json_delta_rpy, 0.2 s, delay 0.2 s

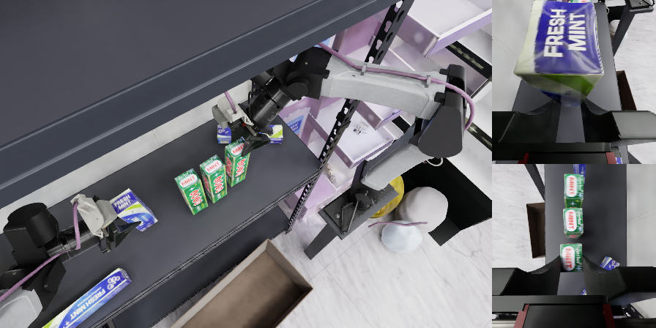R 242 -156 203, 4 76 -65, 100 -1 6, 37. L 268 131 129, 9 -93 -34, -99 -5 -13, 33. Camera -60 40 795, 38 -27 -88, -58 -81 0

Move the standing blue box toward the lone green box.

{"right": {"rotation": {"roll": 0.1, "pitch": -0.1, "yaw": 0.0}, "grip": 0.00}, "left": {"position": {"x": -1.1, "y": 0.3, "z": -0.8}, "rotation": {"roll": 0.0, "pitch": 0.2, "yaw": -0.1}, "grip": 0.00}}
